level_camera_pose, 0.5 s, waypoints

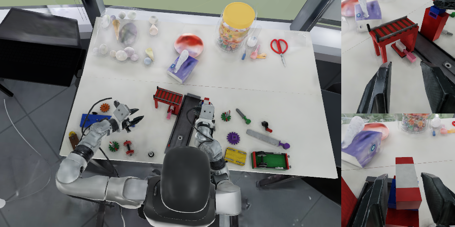R 161 863 405, 18 27 95, 98 -1 -18, 37. L -110 834 349, 74 38 56, 60 -1 -80, 31. Camera 993, 2 92 39, 100 -2 0
R540716351518527595598499482037 L472709337574538556560499420031

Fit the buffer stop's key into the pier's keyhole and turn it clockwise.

R540715352517526595598500482037 L472709337574538556561499420032
